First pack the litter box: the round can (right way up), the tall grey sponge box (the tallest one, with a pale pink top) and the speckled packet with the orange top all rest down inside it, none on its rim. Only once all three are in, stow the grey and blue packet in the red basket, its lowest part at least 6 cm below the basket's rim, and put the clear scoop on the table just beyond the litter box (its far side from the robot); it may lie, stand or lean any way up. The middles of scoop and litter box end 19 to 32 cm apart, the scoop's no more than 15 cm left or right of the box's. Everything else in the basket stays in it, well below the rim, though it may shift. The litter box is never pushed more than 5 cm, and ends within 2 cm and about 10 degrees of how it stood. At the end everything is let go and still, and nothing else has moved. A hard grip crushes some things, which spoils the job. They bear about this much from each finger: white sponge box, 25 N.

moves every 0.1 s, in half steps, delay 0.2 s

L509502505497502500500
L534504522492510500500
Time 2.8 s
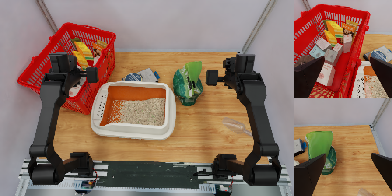C560 R581669379505569573600500493087 L426665382503560580600500497086

L566510543483520501500
L594518555476526500500
L615530555473530503500
L626538549472532504500
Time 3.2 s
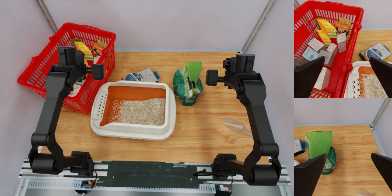C560 R581669379505569573600500493087 L434667388509567574599500488086

L621544539473530506500
L599540525479522505500
L564526512488514505500
L524510506496506502500
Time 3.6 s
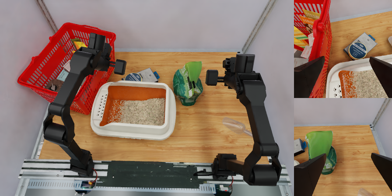C560 R581669379505569573600500493087 L458676396520580556595499468086

L506500503
hold
hold
hold
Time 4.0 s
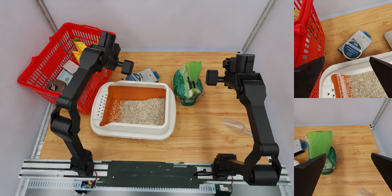C560 R581669379505569573600500493087 L464678397522583552593499464086

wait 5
L506508503496500499500
L528532511484504494500
L551564519471508487500
L570592520459510482500
L580608516451508480500
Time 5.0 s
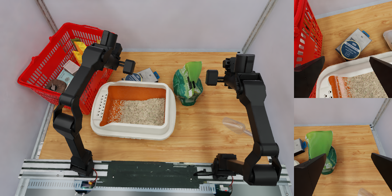C560 R581669379505569573600500493087 L467682399525585546592494462086

L580614507448506480500
L571606499452504481500
L554584494460502485500
L532554494474500490500
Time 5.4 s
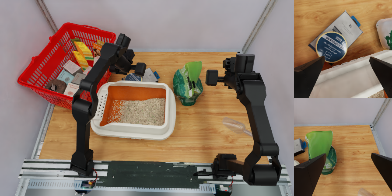C560 R581669379505569573600500493087 L483703400538591515588469464086

L514522496490500496500
L503504500
hold
hold
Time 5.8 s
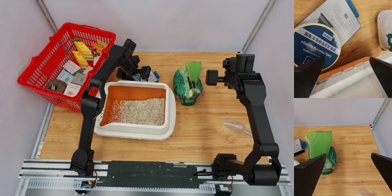C560 R581669379505569573600500493087 L488712399544590502586459470086

hold
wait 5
L500506500
L503514500497500503500
L501516499
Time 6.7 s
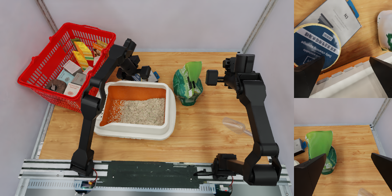C560 R581669379505569573600500493087 L488712399543590501586459470086

L503516497496500502500
L501510499
hold
L505498510500492497500
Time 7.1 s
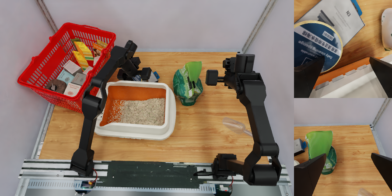C560 R581669379505569573600500493087 L489715399542591500587460470086

L508496521501484496500
L513498525500480494500
L513496525500480494500
L513496525500478494500
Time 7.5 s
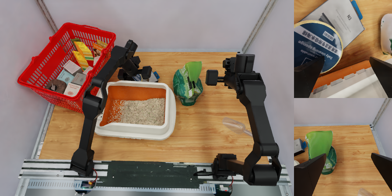C560 R581669379505569573600500493087 L490715401543590503588458476086

L511496526500476492500
L511496526500474492500
L511498526500474492500
L510498525500472492500
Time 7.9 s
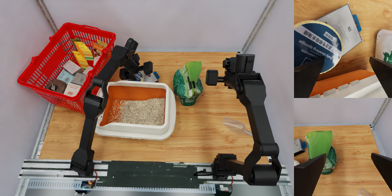C560 R581669379505569573600500493087 L493715406546588510589455491086

L508496526500472492500
L507496528500470492500
L508494526501470490500
L507496528501468490500
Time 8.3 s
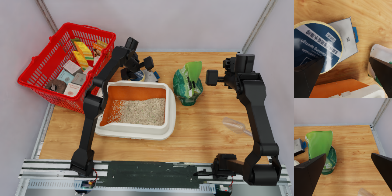C560 R581669379505569573600500493087 L495714412548586519586450508086

L506496527499468489500
L504498525499466489500
L503496527499466489500
L504498517500478494500
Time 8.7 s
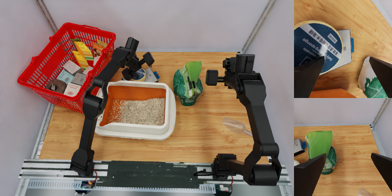C560 R581669379505569573600500493087 L496713418548582531579444526086

L502498515500480494500
L502496518500476492500
L501498517500478492500
L499498516500478494500
